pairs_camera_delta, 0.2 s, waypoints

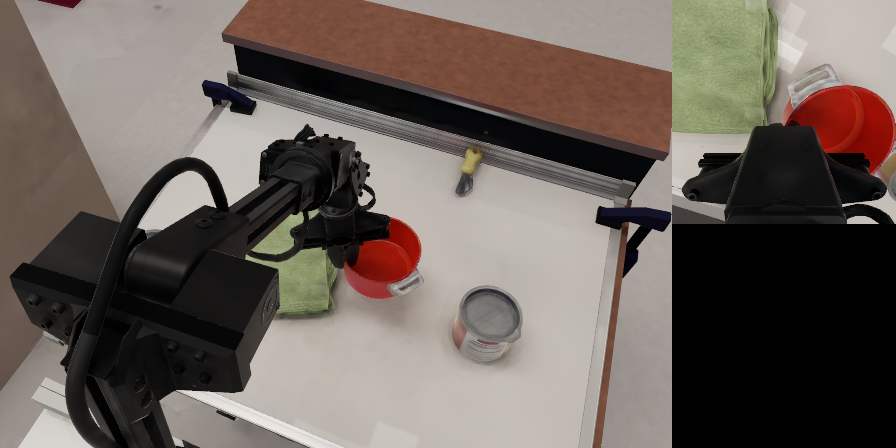R 8 33 616, 7 57 82, 99 -13 0, 4. Camera 607, 0 -58 -82

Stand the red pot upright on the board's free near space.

position x=+5 y=+19 z=-14 rotation rx=-0.1 ry=+0.1 rz=+0.1 grip=-4
